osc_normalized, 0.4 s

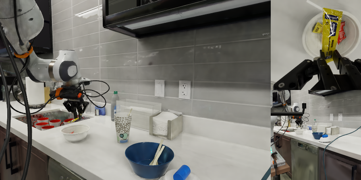R 502 347 124, 21 16 -96, -55 84 2, 23. Camera 107 -428 344, 73 67 -9, 68 -74 0

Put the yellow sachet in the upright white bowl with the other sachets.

[0.001, -0.007, 0.001, -0.006, 0.002, 0.007, 0.99]
